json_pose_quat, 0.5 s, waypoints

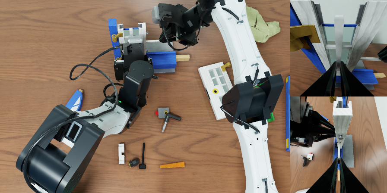R 478 -16 163, -4 66 -75, 100 5 -1, 3. L 459 73 137, 95 6 -30, 6 -100 0, 8. Camera 34 36 901, 34 0 -94, 0 -100 0
{"right": {"position": [0.478, -0.016, 0.163], "rotation": [0.260, -0.645, -0.678, -0.240], "gripper": 0.003}, "left": {"position": [0.459, 0.073, 0.137], "rotation": [0.018, -0.805, -0.026, -0.593], "gripper": 0.008}}

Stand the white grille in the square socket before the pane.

{"right": {"position": [0.478, -0.005, 0.165], "rotation": [0.257, -0.646, -0.679, -0.238], "gripper": 0.000}, "left": {"rotation": [0.019, -0.805, -0.027, -0.593], "gripper": 0.000}}
